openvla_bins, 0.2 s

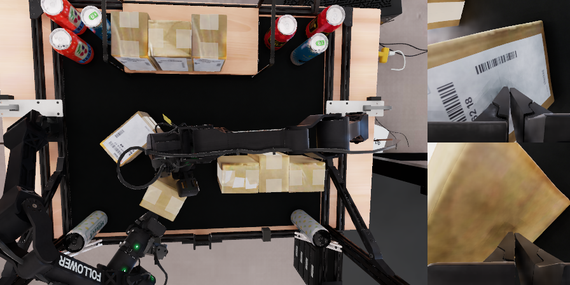R -113 103 674, -36 61 71, -31 -79 52, 0. L -165 196 679, 40 -64 66, -58 38 72, 0. Camera 751, 7 8 -99

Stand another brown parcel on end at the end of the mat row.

128 130 127 128 128 128 0 129 127 128 128 128 128 0
